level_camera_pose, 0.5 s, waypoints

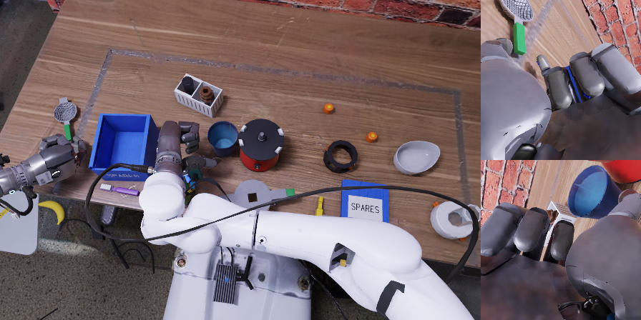R -75 711 322, 74 48 47, 54 0 -84, 87, tips -63 -115 233, -65 -217 233, -20 -138 138, 3 -141 131, 16 -149 122. L -455 769 353, -26 34 90, 96 0 28, 38, tips -72 148 213, -71 195 214, -36 150 119, -14 155 117, 2 161 108. Camera 810, 0 93 36, 100 0 0
R481678330574548547554500416087t500500500i500500500m500500500r500500500l500500500 L386692338474534590596500528038t500500500i500500500m500500500r500500500l500500500

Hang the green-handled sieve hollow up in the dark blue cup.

R481678330574548547554500416090i500501500 L383697349474534590596500528037
